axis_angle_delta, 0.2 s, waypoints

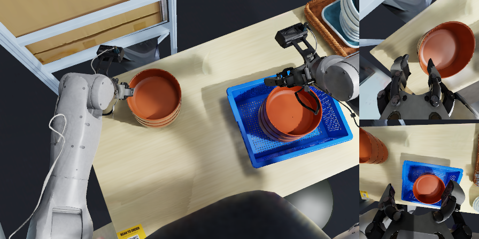R 412 -386 268, 47 11 -87, 7 -99 -9, 121. L 573 33 154, 26 -30 -92, -52 -84 13, 43. Camera 202 1 1062, 24 -10 -97, -37 -93 0

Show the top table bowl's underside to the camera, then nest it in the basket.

right position: 0.0 0.0 0.0; rotation: -0.98 0.17 0.10 0.1
left position: 0.2 -0.3 -1.2; rotation: 0.10 -0.19 -0.98 0.5; gripper: 4.3
